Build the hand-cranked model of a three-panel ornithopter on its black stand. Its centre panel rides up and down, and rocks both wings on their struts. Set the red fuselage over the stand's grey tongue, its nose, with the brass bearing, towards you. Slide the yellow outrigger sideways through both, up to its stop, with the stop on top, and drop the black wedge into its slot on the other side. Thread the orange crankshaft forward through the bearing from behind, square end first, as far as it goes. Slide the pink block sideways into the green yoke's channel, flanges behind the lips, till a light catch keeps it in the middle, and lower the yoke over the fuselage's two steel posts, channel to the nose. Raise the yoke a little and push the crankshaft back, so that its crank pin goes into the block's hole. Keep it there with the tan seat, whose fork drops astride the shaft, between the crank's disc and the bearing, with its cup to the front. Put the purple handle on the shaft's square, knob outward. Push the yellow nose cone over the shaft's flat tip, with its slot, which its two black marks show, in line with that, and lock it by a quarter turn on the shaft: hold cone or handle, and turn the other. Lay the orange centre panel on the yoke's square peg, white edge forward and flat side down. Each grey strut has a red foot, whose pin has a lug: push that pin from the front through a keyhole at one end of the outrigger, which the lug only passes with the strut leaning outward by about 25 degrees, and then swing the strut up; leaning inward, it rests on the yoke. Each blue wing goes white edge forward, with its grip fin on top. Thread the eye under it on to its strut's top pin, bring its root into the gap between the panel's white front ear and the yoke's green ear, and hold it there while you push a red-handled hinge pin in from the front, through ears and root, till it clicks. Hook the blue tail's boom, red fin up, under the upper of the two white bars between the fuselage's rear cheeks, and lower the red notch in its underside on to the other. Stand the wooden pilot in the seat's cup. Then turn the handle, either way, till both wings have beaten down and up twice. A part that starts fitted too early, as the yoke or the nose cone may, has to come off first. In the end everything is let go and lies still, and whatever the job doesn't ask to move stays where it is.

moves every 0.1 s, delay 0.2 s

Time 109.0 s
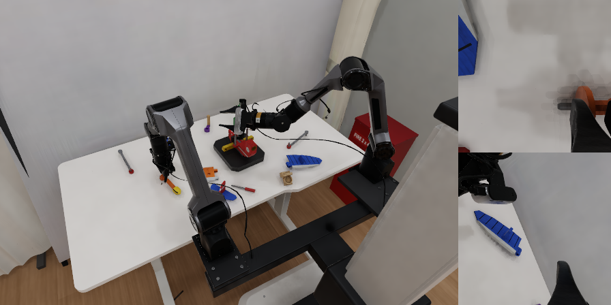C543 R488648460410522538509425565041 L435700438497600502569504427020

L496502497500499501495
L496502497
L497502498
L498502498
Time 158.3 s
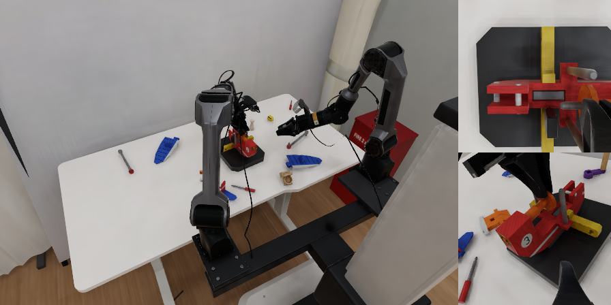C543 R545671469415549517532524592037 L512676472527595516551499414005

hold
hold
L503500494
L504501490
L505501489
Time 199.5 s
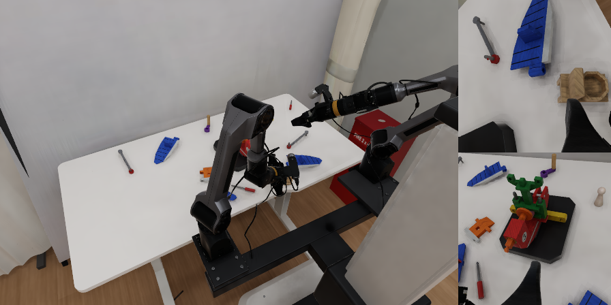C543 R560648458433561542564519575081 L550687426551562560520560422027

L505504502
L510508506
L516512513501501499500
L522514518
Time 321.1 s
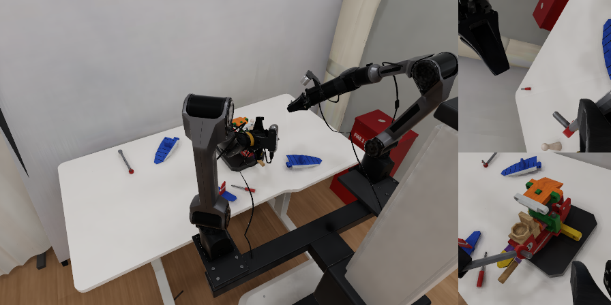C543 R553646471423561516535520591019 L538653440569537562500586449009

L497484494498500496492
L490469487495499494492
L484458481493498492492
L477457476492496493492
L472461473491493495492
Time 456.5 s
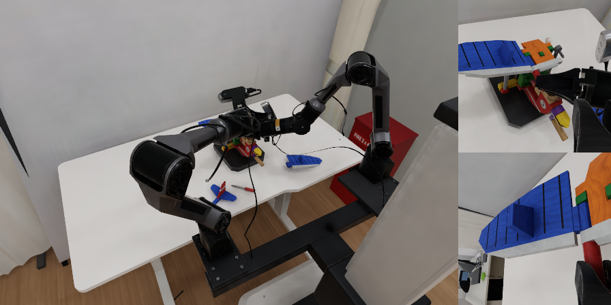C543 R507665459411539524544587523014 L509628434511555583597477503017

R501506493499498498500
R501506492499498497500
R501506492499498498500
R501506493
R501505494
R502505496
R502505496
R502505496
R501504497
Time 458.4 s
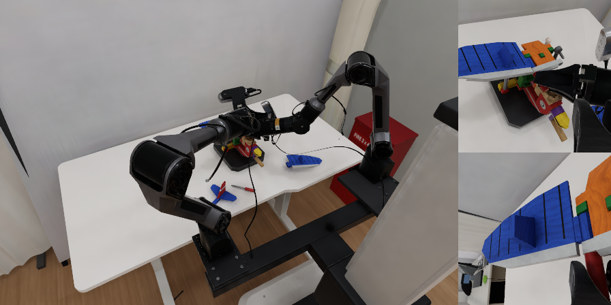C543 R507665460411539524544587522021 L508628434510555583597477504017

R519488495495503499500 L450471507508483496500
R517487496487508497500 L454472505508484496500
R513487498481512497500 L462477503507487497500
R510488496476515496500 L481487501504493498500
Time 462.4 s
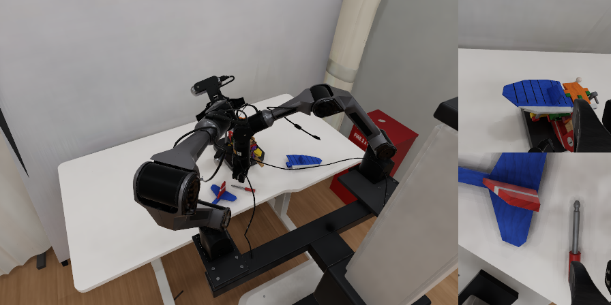C543 R510695425507600499537499593021 L488618436492546588592470524017

R497495500
R497495500
R497495500
R497496500
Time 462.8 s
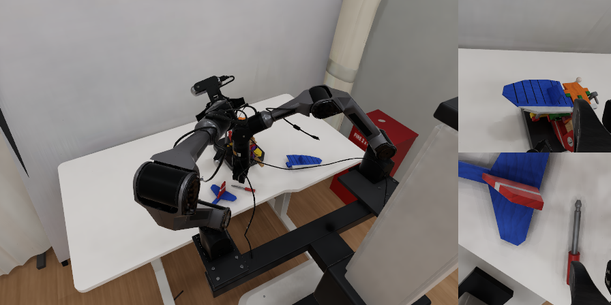C543 R510695425507600499536498593021 L488618436492546588592470524017

R498497500
R499498500
hold
hold
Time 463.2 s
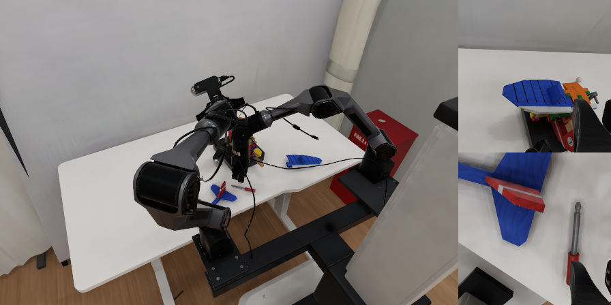C543 R509694425507600499536498593021 L488618436492546588592470524017

R500507499
R500514499
R500526500
R502537501
R503537501
R503532501
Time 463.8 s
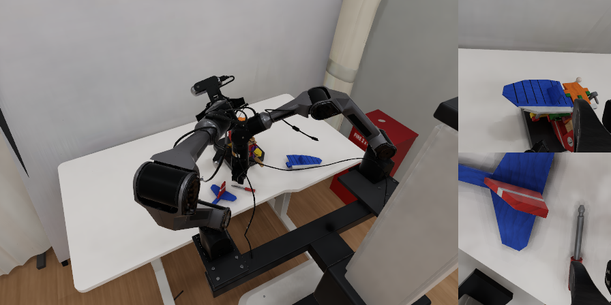C543 R509699425507600499536498593021 L488618436492546588592470524017

R502522502
R502515502
R502510502
R503507502
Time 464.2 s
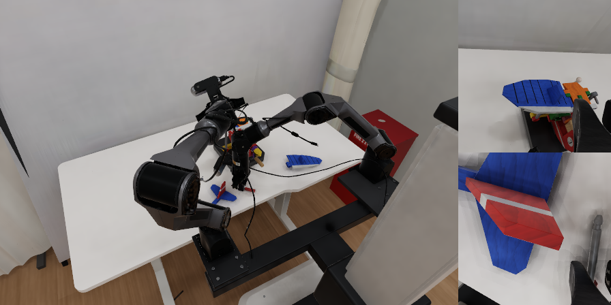C543 R509707424507600499535498594021 L488618436492546588592470524017

R503506502499500500489
R503506502499500500489
R503506502500501500495
R503505502
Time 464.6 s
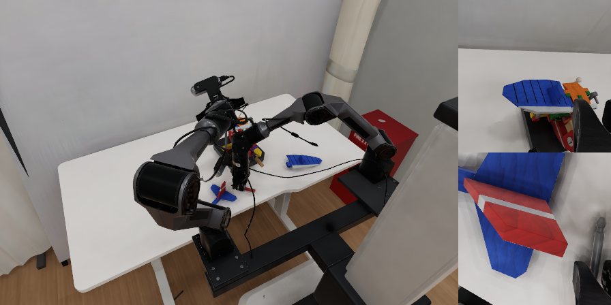C543 R509707424507600499534499594010 L488618436492546588592470524017

R502504501
R501502501
R500501501500501500491
R500501501500501500491
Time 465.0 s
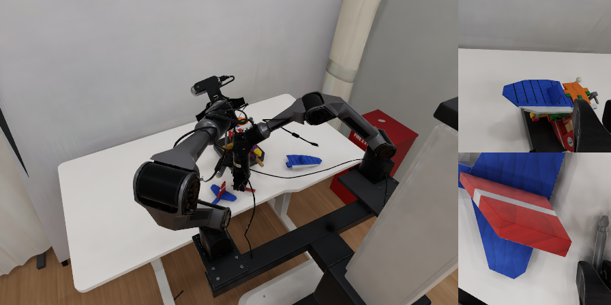C543 R510708424507600499534499594010 L488618436492546588592470524017

hold
hold
hold
hold
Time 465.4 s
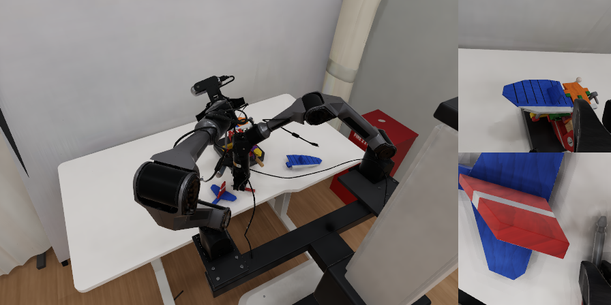C543 R510708425507600499535499594006 L488618436492546588592470524017

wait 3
R501495500
R501490500
R504478494499497499496
R506467489499494499496
R511459475497486498496
R517458464495480497496
R527459464489481497496
R535460471484486496496
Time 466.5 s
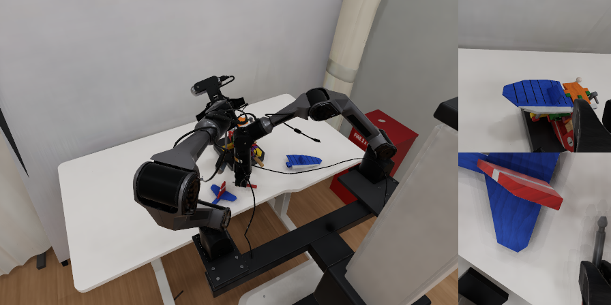C543 R512699421508600498526500596006 L488618436492546588592470524017

R538457486478497497496
R538454499474505498496
R533455508473512501496
R528457511474515504496
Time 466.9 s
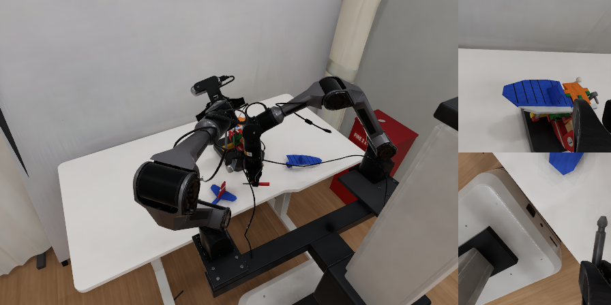C543 R524687415512597478521519596006 L488618436492546588592470524017

R520464518479519507496
R514471524483522509496
R510476531487525510496
R508479536490526511496
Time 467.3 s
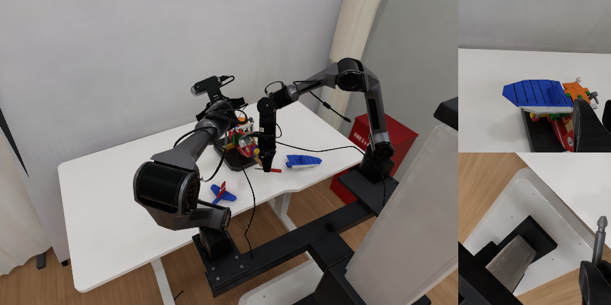C543 R532676422500588453541543580006 L488618436492546588592470524017

R508481537492527511496
R509483537493527511496
R510492533493527506496
R510501531493526502496
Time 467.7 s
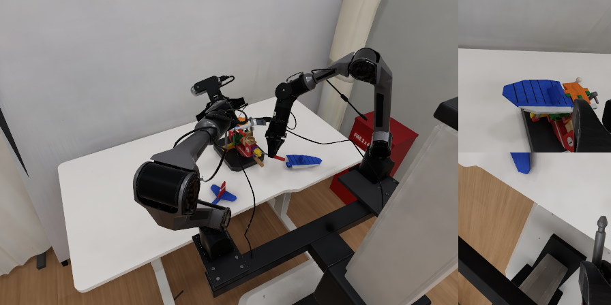C543 R536672435475582449560554558006 L488618436492546588592470524017

R510514526491524496496
R509522522488523491496
R511528518486523488496
R513532516485524486496
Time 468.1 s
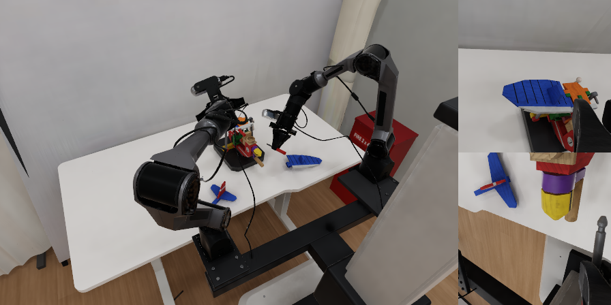C543 R540676445463579452576556533006 L488618436492546588592470524017

R514531514485523487496
R514530513485523487496
R511522508488518490496
R508515505491513493496
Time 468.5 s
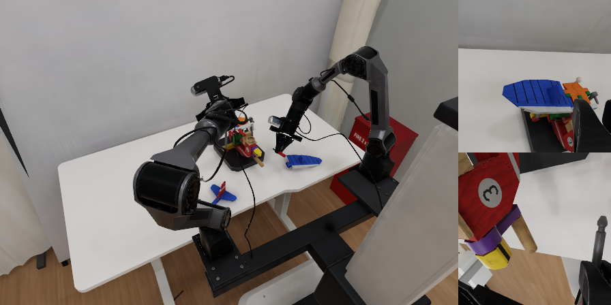C543 R546687451463578449590544502006 L488618436492546588592470524017

R503507501495507497496
R500501499497503499496
R498498497
R498498496
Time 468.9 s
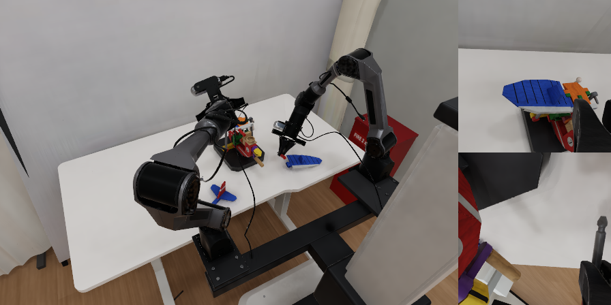C543 R549692453462577449592537488006 L488618436492546588592470524017

R498498497
R498498497
R498498497
R498498497
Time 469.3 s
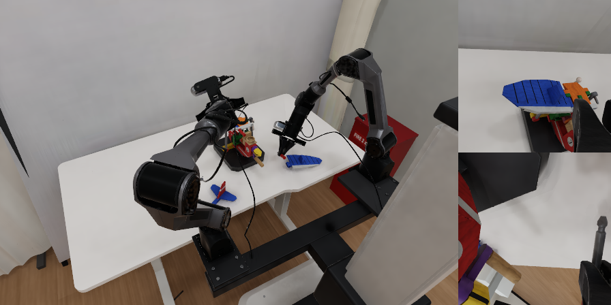C543 R549692453462577449592537488006 L488618436492546588592470524017

R499498497
R499498498
R500499499
R500499499
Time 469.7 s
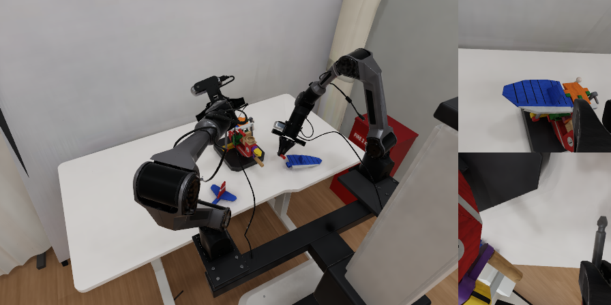C543 R548691453462576448592537487006 L488618436492546588592470524017

hold
hold
L507506502499502498508
L514511504497504496508
L530525508493508491500
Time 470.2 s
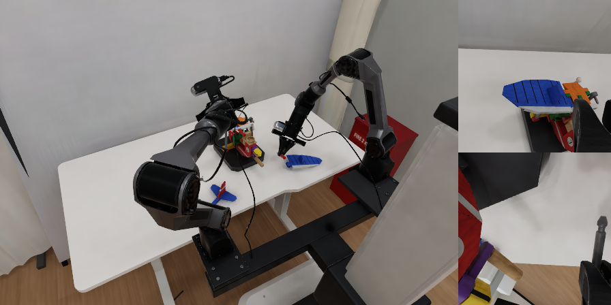C543 R548691452462576448592537487006 L488618436492546588592470524020

L544537511489511487500
L553547511486512484500
L556550509485512483500
L557552506485510481500
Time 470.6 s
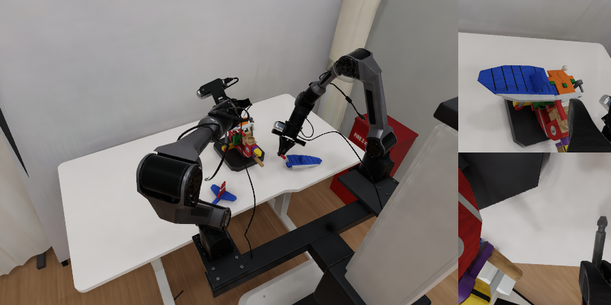C543 R548691452462576448592537487006 L499626439506554584590461519024

L557551504486509480500
L556552503485505478500
L555553502485503476500
L553552500484501475500
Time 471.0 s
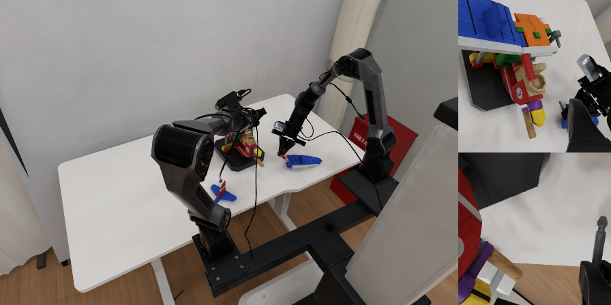C543 R548691452462576448592537487006 L517642441525563573582446518024

L537537499490498482500
L537536499492496482500
L541539498493493481500
L547545496493489478500
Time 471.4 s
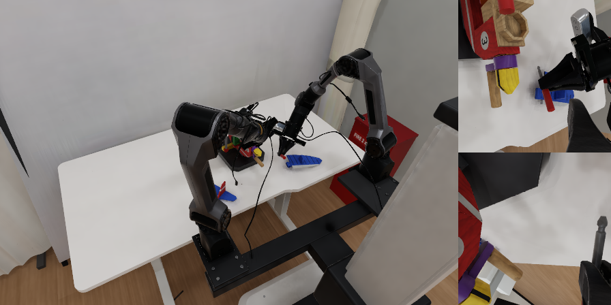C543 R548691452462576448592537487006 L532656441541565564567431527024

L536549496495484481500
L524552497498480484500
L507543499501480491500
L497533500502483496500
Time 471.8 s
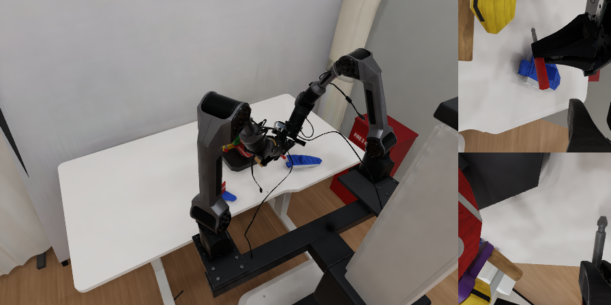C543 R548691452462576448592537487006 L547672439546560565546421541024

L493518501502489499500
L492510501501494501500
L493506499
L494506498
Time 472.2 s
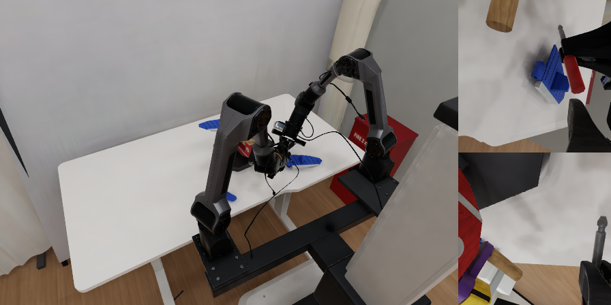C543 R548691452462576448592537487006 L547678440539557572536418545024

L495505498
L495505498
L496505499
L497504499
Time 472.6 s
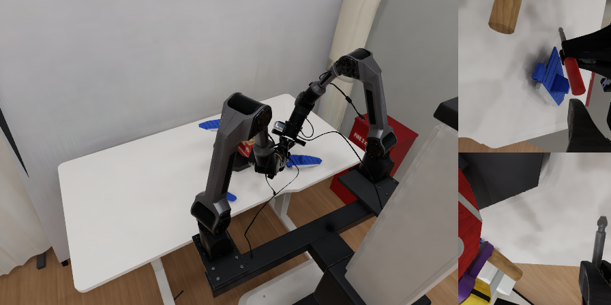C543 R548691452462576448592537487006 L546679439538557572536418545024

L498502499
hold
hold
hold
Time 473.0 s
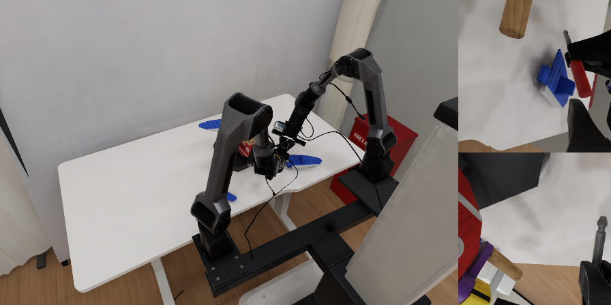C543 R548691452462576448592538487006 L546680439538558572537419546024

hold
L502502504498500499500
L505503508496499499500
L508507515494499498500
L510510520493498498500
L508511518494498498500
L507511515496499499500
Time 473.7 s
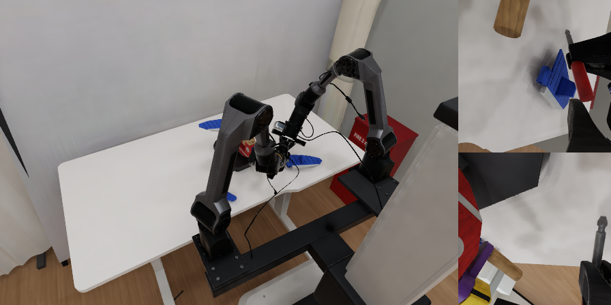C543 R548691452462576448592537487006 L548682442537560571536420549024

L506508510
L504505508
L502502506
L501501504
